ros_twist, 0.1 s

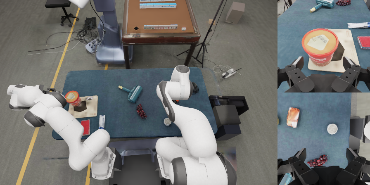R 322 -254 306, -4 2 -100, -100 3 4, 85. L 450 647 143, 13 -78 -61, -99 -16 -1, 85. Camera -154 -42 1238, 50 1 -86, -1 -100 -2

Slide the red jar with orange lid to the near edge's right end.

right_twist: {linear: {x: 0.000, y: 0.000, z: 0.000}, angular: {x: 0.00, y: 0.00, z: 0.00}}
right_gripper: {position: 0.085}
left_twist: {linear: {x: -0.044, y: -0.049, z: -0.187}, angular: {x: -0.02, y: 0.01, z: 0.08}}
left_gripper: {position: 0.085}
